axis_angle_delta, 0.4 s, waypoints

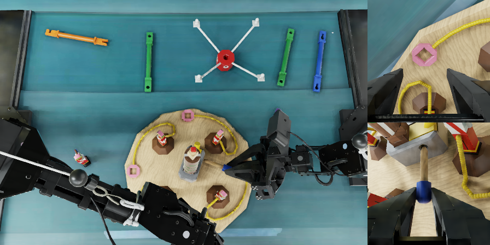R -54 -100 40, 1 87 -50, 80 -30 -51, 15. L -186 -9 54, 1 0 -100, 70 71 1, 46. Camera -160 12 775, 28 -1 -96, 0 -100 1

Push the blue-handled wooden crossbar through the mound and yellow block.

right position: 0.3 1.1 0.0; rotation: -0.16 0.95 -0.26 0.1; gripper: 1.2
left position: 0.0 0.0 0.0; rotation: 0.23 -0.03 -0.97 0.1; gripper: 4.6
